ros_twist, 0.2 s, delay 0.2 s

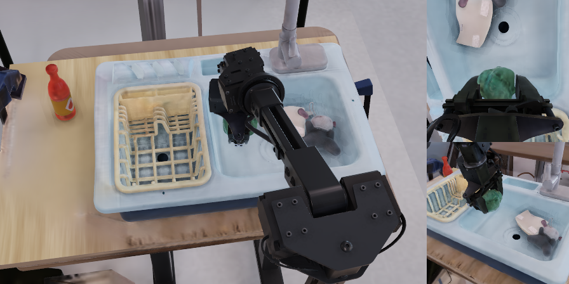R 304 4 83, 25 -8 -96, -94 20 -26, 45. Camera -196 120 722, 59 -9 -80, -16 -99 0

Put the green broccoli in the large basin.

twist: {linear: {x: -0.001, y: -0.004, z: -0.063}, angular: {x: 0.00, y: 0.00, z: 0.00}}
gripper: {position: 0.000}
